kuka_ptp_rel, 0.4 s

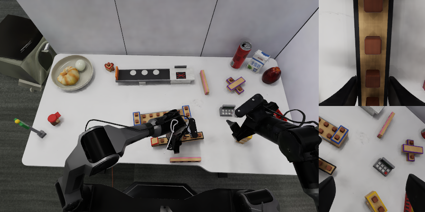R joints 13 55 -56 3 58 -32, 244 -237 289, 59 20 -78, 61 -74 27, 77. L joints -57 121 -84 1 55 22, 223 -42 42, 1 -3 -100, -98 -18 0, 31. Camera 2 0 859, 42 3 -91, 4 -100 -1

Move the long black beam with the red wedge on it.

R: GRIP(77.4)
L: PTP_REL {A1 -0.76, A2 0.31, A3 1.57, A4 0.18, A5 -0.66, A6 -0.55}
L: GRIP(0.0)
